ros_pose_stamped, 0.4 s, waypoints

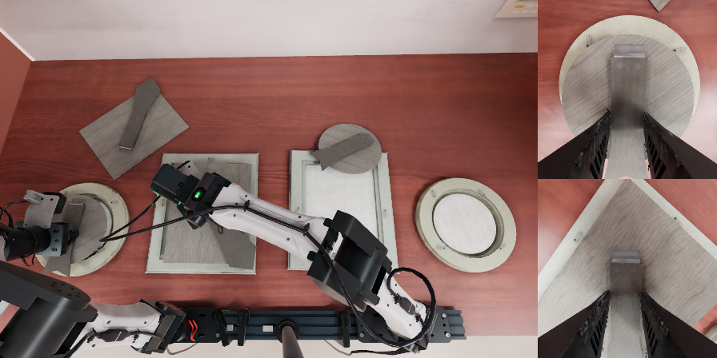R 267 197 67, 26 21 -94, 61 -79 -1, 40. L 200 522 65, 32 0 -95, -8 -100 -3, 39. Camera 64 34 795, 34 1 -94, 0 -100 -2
right_pose: {position: {x: 0.2674, y: 0.1969, z: 0.0673}, orientation: {x: -0.934, y: -0.316, z: -0.158, w: 0.059}}
right_gripper: {position: 0.0396}
left_pose: {position: {x: 0.2002, y: 0.5221, z: 0.0654}, orientation: {x: -0.986, y: 0.044, z: -0.159, w: 0.009}}
left_gripper: {position: 0.0394}

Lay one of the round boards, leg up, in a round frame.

right_pose: {position: {x: 0.2675, y: 0.2013, z: 0.0568}, orientation: {x: -0.937, y: -0.309, z: -0.154, w: 0.048}}
right_gripper: {position: 0.0000}
left_pose: {position: {x: 0.1970, y: 0.5257, z: 0.0574}, orientation: {x: -0.987, y: 0.030, z: -0.160, w: 0.002}}
left_gripper: {position: 0.0000}
